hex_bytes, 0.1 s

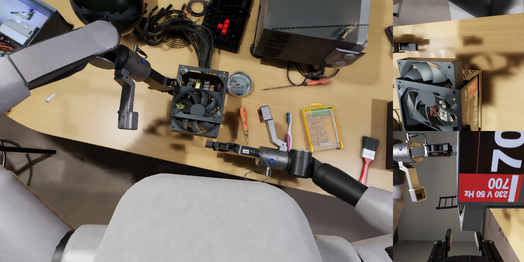R 40 725 100, -98 0 19, 0 100 1, 37. L -66 714 256, 49 87 -5, -86 49 15, 12. Camera 834, 0 98 19, 100 0 0

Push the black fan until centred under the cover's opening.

80F7CD8477E08567FA767800800800800800800FFF
